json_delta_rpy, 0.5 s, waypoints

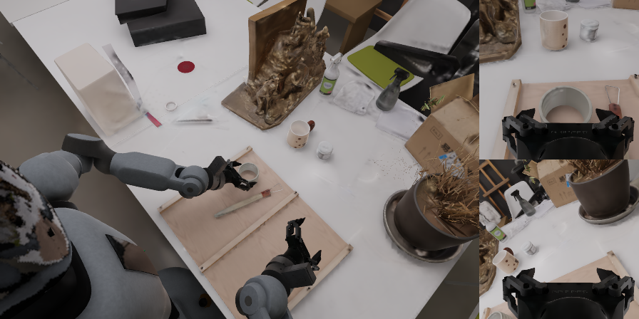R 488 -146 227, 83 15 -54, -14 -88 -46, 101. L 536 196 44, 77 -3 -64, -4 -100 0, 100. Camera 165 -216 1054, 32 41 -85, 79 -62 0

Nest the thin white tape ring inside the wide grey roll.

{"right": {"position": {"x": 0.1, "y": 0.0, "z": 0.1}, "rotation": {"roll": 0.0, "pitch": 0.0, "yaw": -0.1}}, "left": {"position": {"x": -49.4, "y": 2.4, "z": 45.6}, "grip": 1.00}}
